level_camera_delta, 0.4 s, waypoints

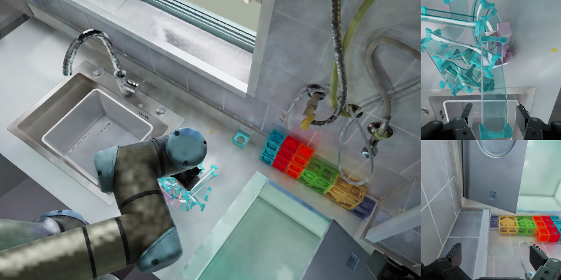R 316 527 40, 30 87 38, -82 3 57, 88. L -155 770 328, -36 90 25, -59 -1 -81, 59. Camera 1156, 0 88 47, 100 0 0

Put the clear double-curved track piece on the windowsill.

L490525507500500500500
